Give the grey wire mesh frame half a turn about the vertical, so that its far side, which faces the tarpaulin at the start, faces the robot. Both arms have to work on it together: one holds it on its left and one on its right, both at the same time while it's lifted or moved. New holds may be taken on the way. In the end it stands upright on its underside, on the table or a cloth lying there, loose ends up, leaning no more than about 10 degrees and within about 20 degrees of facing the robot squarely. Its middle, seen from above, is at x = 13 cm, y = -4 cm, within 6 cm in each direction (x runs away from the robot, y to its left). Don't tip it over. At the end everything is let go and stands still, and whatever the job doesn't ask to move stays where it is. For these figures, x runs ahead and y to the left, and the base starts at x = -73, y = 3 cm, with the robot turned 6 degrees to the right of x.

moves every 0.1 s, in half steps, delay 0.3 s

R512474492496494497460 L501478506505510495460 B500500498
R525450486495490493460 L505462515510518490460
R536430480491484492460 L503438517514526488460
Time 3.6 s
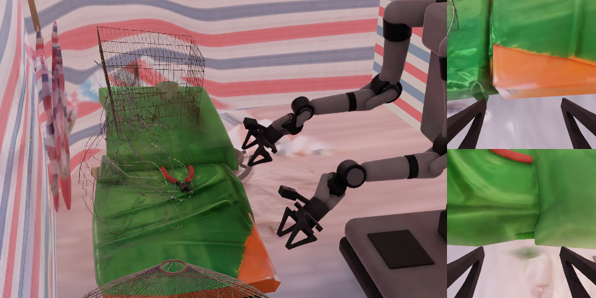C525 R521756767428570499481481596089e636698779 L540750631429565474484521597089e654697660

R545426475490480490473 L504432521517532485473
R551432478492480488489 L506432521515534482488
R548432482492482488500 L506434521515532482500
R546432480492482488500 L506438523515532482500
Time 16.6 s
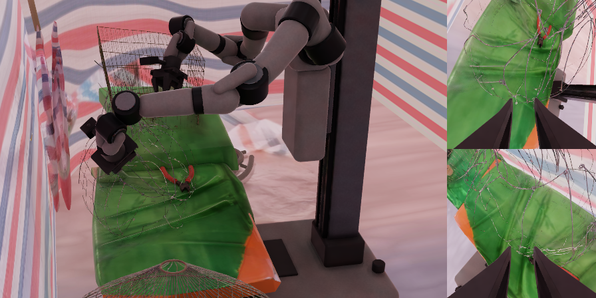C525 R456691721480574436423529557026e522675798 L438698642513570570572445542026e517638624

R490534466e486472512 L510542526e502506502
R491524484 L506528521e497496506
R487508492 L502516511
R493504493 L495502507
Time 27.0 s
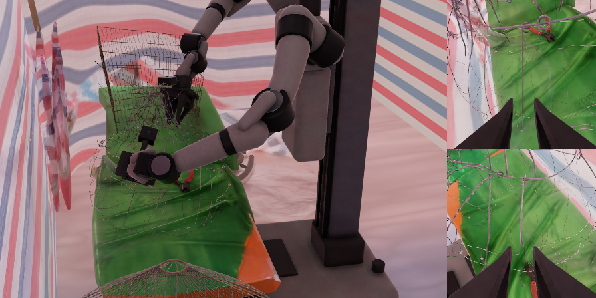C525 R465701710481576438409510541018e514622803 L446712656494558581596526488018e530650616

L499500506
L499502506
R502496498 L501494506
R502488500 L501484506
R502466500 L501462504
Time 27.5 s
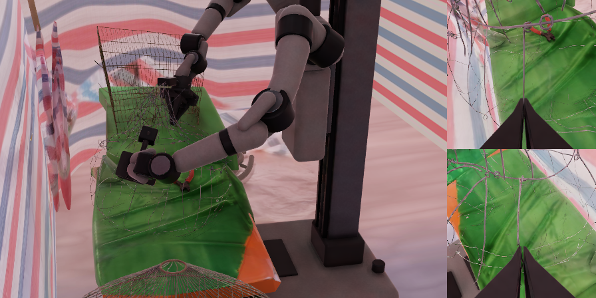C525 R465701710480576438409509541002e514622803 L446713656494558581596526488001e530650616

R502444498 L501442504
R494454497e511466498 L496450501
R496480497e505480497 L494474499
R500496498 L500494502
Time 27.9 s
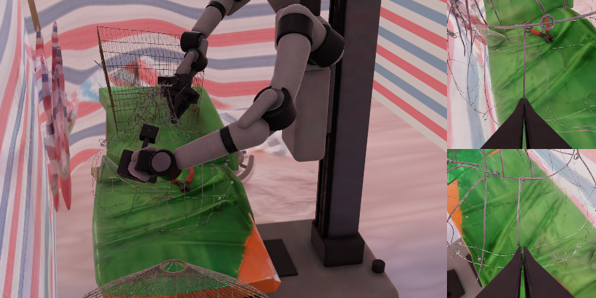C525 R465697711481577440410510542002e515620803 L447709657495559581597523489001e531648615

R501498496 L502496500
R501498496 L500494500
R501498496 L500494500
R501498496 L500494502
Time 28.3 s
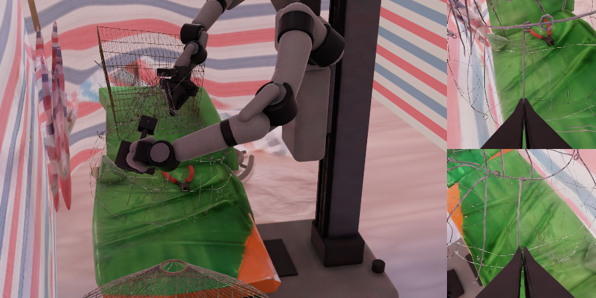C525 R464694711480577440409508541002e516617803 L446706657494559581596525488001e531645614

R501498496 L500494502
L500496502
hold
hold
hold
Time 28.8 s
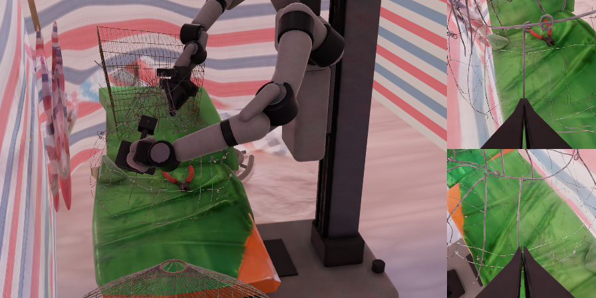C525 R464694710480577439409509541002e515617803 L446706657494559581596525489001e532645613

R494498499498488500499 L513498498502490500499
R488498500498480500499 L524498492502480500499
R478496498500470502499 L539498487500470500499
R470494497499462504499 L547498484500464500499
R469494491499460504499 L554498483498462500499
R470492487499462504499 L553496485498462502499
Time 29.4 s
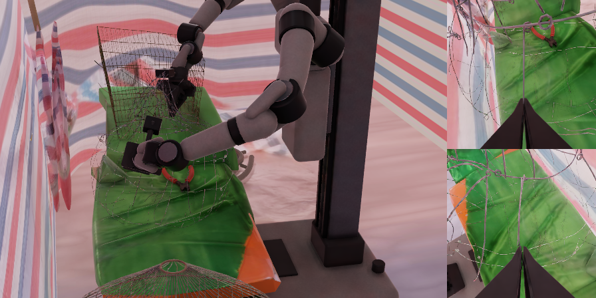C525 R464695711488577437406511532002e515617802 L449706656486558580597525499001e537641610

R471492483500460502499 L553496487498462502499
R471492481500460502499 L550496491498462500499
R472494477497460504499 L550496495498462500499
R474494475497460504499 L549496496498462502499
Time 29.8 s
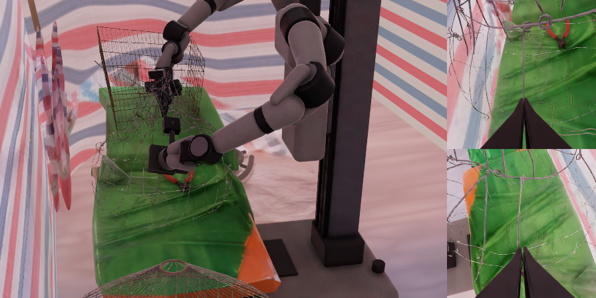C525 R458695711506577436401511504002e510619799 L460706654465557574593525526001e550630606

R476498473500460502499 L551500501496462499499
R477502472500460500499 L550504503496462499499
R477512468498462500499 L546512506498462502499
R480524466498462502499 L543524508498462502499
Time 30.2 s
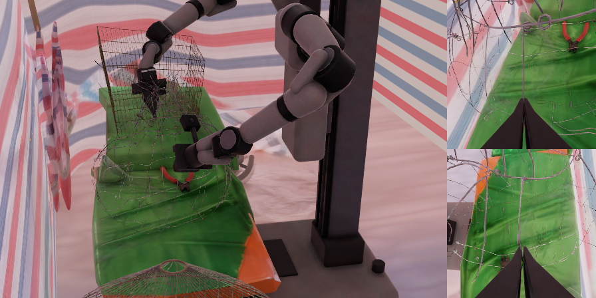C525 R451695708525577441404510472002e502624792 L472706655443557559581524554001e561621605

R489530472500470500499 L533528508498472500499
R496526477500480498499 L523524506498482500499
R494518487500492500499 L510520502496492501499
R499516496 L500516502
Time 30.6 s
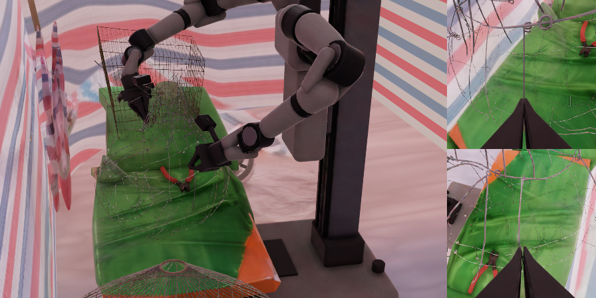C525 R447698702540577450415510448002e495631784 L481710657430558542564523574001e564620606

R500512498500500500525 L498512500498502502526
R500508498500500500525 L500508498498502500526
R500506498500502500518 L501506494496502499517
R497502504 L502506490
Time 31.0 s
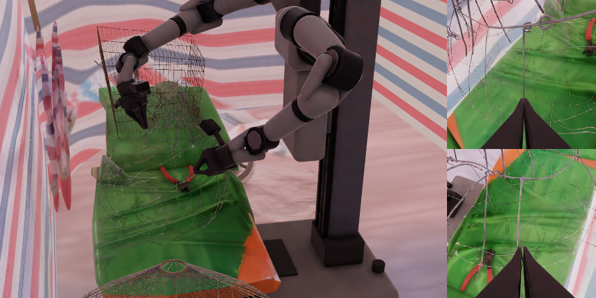C525 R446700701542577451417509445009e493634781 L482712658428557539560523576008e564622606

R497504508 L500506490
R497504508 L500506490
R497502506 L501504494
R487484516 L517488485
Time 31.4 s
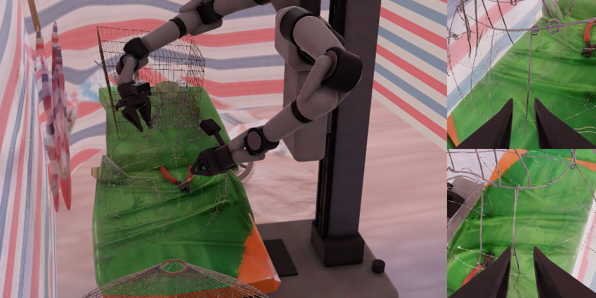C525 R447701700542576451418509444026e493634780 L482712658428557540561523576025e564623606

R479466527 L532474477
R480448543500510500500 L537458460501508496500
R480434555500520502500 L531452449503518492500
R503456551502530502500 L496462440502524488500
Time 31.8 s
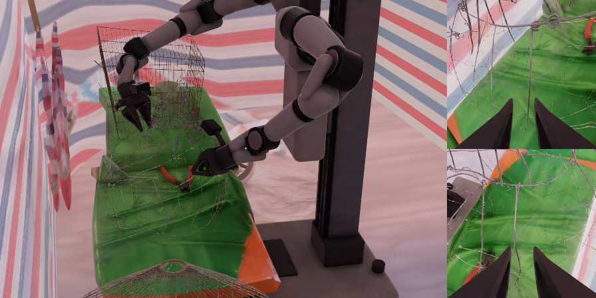C525 R446699702543576451418510444026e494632783 L484710655428558538561525576025e566619606

R521480540500536502500 L465476445502528486500
R541494532500536500500e555470558 L447482456502530486500
R539498533500540498500 L448486471507532485500
R540496529500540498500 L443484478507532485500
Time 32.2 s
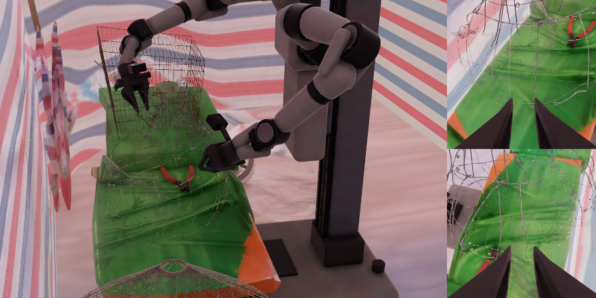C525 R446689709532576443409508460026e500625791 L485703645441563551575518564025e571611608

R542498528502538498500 L441488477507532485500
R543494520500536500500 L437488487507532485500
R538490517500536502500 L439488491507530485500
R522496514502524500500 L463494502506520489500
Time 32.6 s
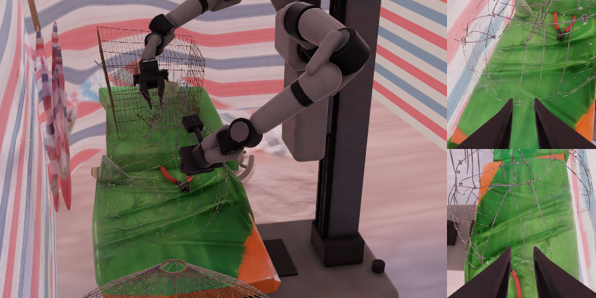C525 R456689714516575436401510486026e511619800 L474700639463566565589506545025e564615606

R518496511502520500500 L469494505506516491500
R519496507500522500500 L471496505504518490500
R528496505500518500500 L462492497503516492500
R517498507502516500500 L473496505503514492500
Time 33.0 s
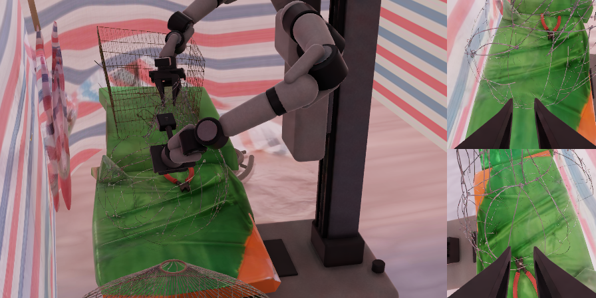C525 R461688716502574433401509506026e519614804 L465699638480566572596497529025e554623605

R513496504502514500500 L479498504501512494500
R511498504500510500500 L483498503501510496500
R511500504500508500500 L484494501501508496500
R510500504500510500500 L484496501501506496500
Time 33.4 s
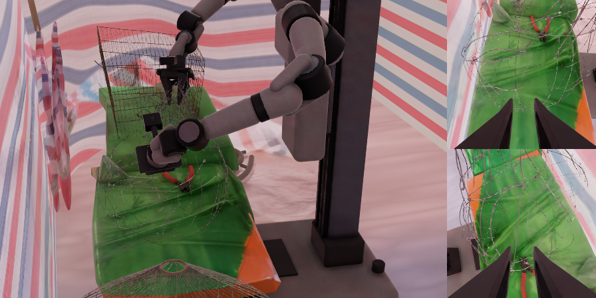C525 R466687716495574433402509517026e523612805 L459698637491566575598492519025e547628606

R510496500500508500500 L484496501501506496500
R510498502500508500500 L486496502501508496500
R506498503502508500500 L489496502500506498500
R504500503 L495496503
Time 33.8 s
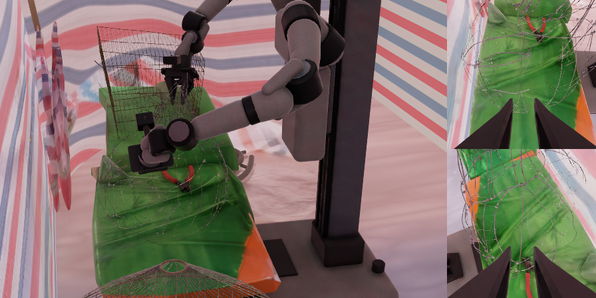C525 R468687716492574433403509522026e524611806 L456697637495565575598490515025e543630607

L500498500
hold
hold
hold
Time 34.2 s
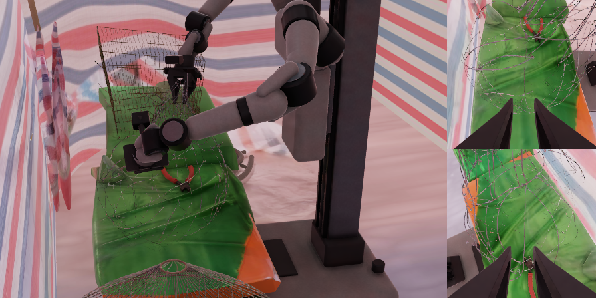C525 R469687716489574433404509526026e525610806 L454697638498565576599489512025e540632608

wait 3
R496524489500498498500 L500520522
R490548476501498496500 L500540545500496500500
R493550472 L502540549
R498542465 L506542550
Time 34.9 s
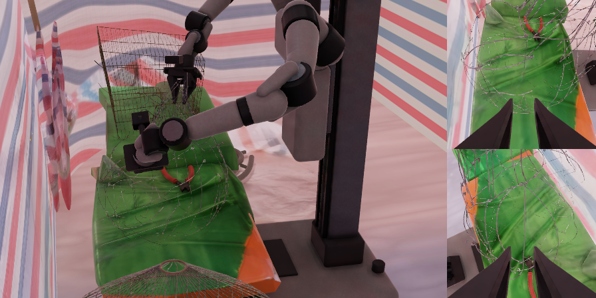C525 R469687715489574434404509526026e524612806 L454697638498566575599489512025e540632608

R494538464 L499538540
R497530473 L500526535
R499518484 L504518525
R498512489 L502514513
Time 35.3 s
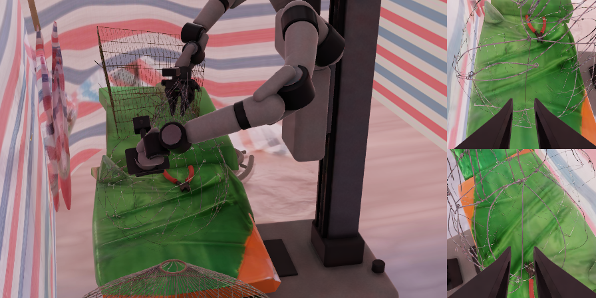C525 R468696710490574434404510526026e518617804 L454703645497566575598489514025e539634608

R497508493500498500474 L502510511500500500474
R498504498500498500474 L503510509500500500474
R498502500500498500489 L503506507500500500489
L503506505
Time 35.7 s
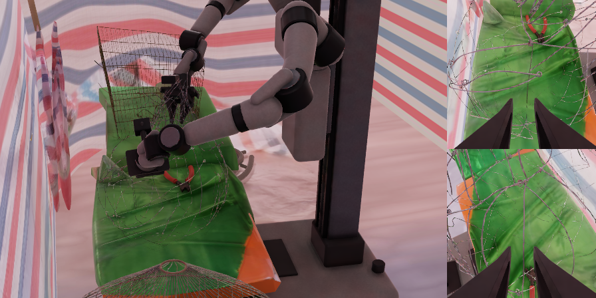C525 R468699707491574434404511525012e514621803 L453706649497566575599489513011e538636609

L501506504
L501506504
R500494498 L501498504
R500486498 L501490504
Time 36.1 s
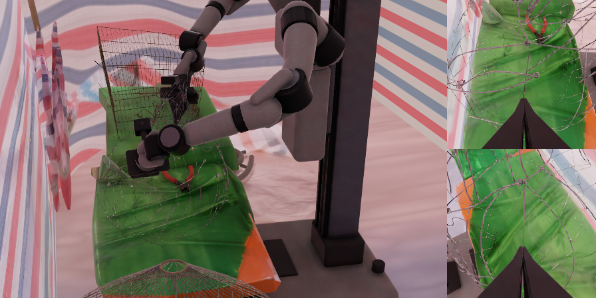C525 R467699707491574434404511525000e514621802 L454706649497566575599489513000e538636609

R502464498 L501466504
R502444498 L504446503
R499450492 L498452502
R497474491 L496476497
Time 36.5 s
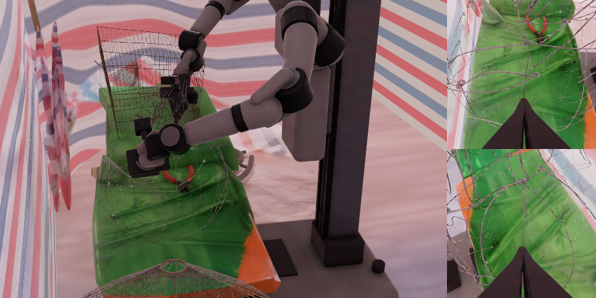C525 R468698708492576435404512526000e514620803 L454706650498566575598488513000e539635609

R503492492 L498492498
R505494493 L500494500
R505494493 L500494498
R505494493 L500494498
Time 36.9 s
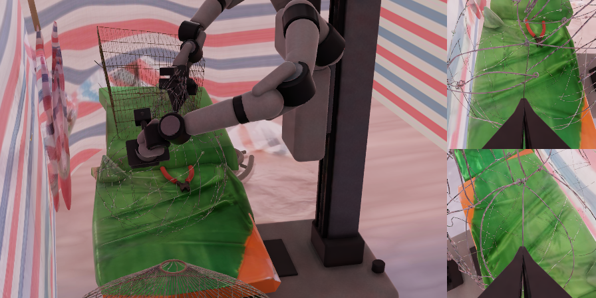C525 R467693709491575435404510526000e516617803 L454700650497566575599490513000e540632608

R505494493 L502496500
R503496494 L500496502
R503496494
R501496496
R501498496
hold
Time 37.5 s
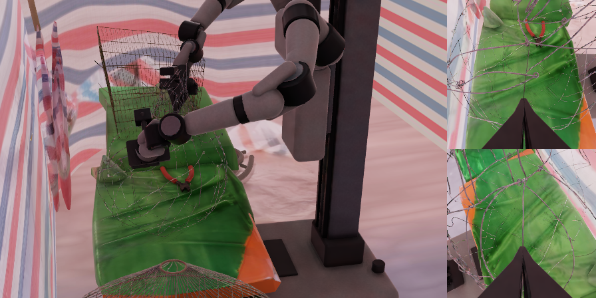C525 R467692708491575435404511525000e516617803 L454700650497566575598489513000e541631608

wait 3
R492498501500490502500 L511500498500490500500
R486498502500482502500 L523498496502480500500
R477500504502472500500 L540500501502470500500
R471502503502464500500 L547500498500464500500
R467500500500462502500 L551498501498464500500
R468498495500464502500 L549496500498464502500
R471500491500464500500 L550498503498462502500
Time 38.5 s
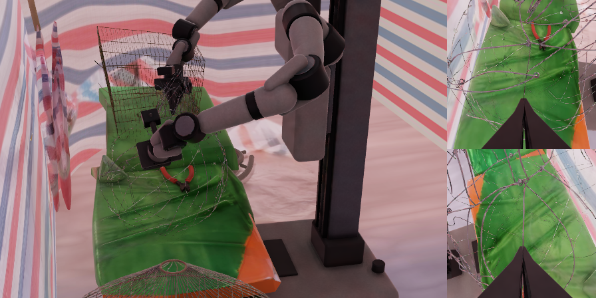C525 R463692709505575434401512506000e513618801 L461700649483565574594487532000e549625606

R471502489500462500500 L552500507500462500500
R472502487500462500500 L549498511498462500500
R472502485500464500500 L547498512498462502500
R478512484498468500500 L538506513498468502500
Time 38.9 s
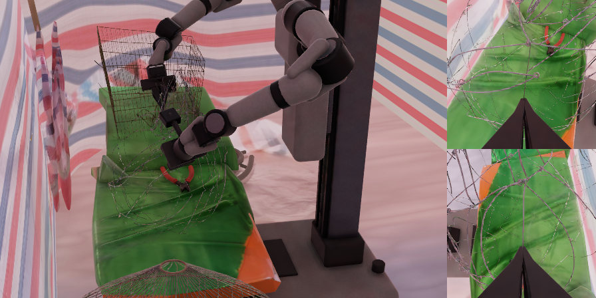C525 R457692709522575438403511479000e507621797 L471700651464565567582487556000e561616606

R484520485498474500500 L530512511500474502500
R488520488500480500500 L523512508500480502500
R493516491500486498500 L517508509502486502500
R493514493500490500500 L511508508500488502500
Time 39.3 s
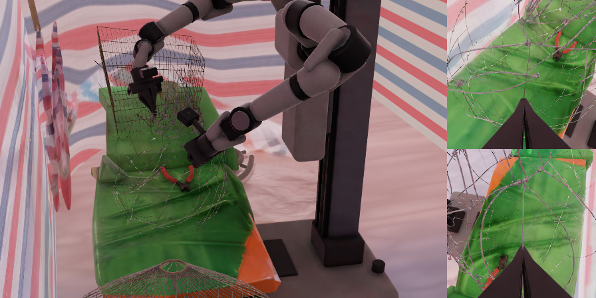C525 R452693706535575444410510457000e500627791 L480702653450566556566488574000e568612607

R493514495500492500500 L507508509500490502500
R496516497500492500500 L507508509500492502500
R498516498500494498500 L505506507502492502500
R500518500 L503508505
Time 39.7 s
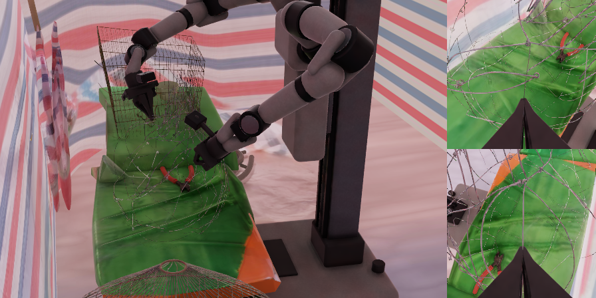C525 R450695705540575448415510449000e497630788 L483704655445566551559488580000e569612608

R500520500 L498510502
R500518502 L496508501
R500512502502502500526 L497502504500502502526
R500508500502500500526 L500502502500502502526
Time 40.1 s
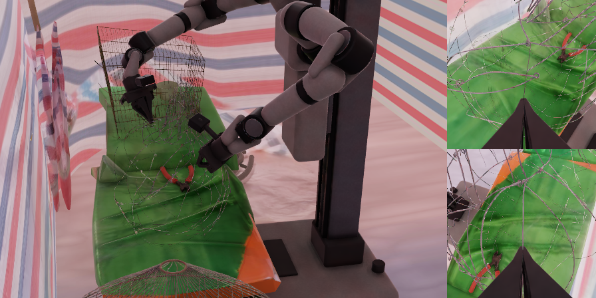C525 R450698704542575449416510446000e496632786 L484706655443566550556487582000e569613608

R498508502502502500518 L500502500498500502518
R495510507
R494510511
R494508509
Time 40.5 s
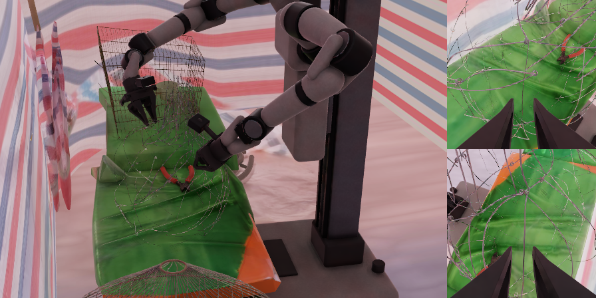C525 R451698703543574449417510445025e496633786 L484706656443565550557487581025e568613607

R495506505
R497504506
R497504504
R497502504
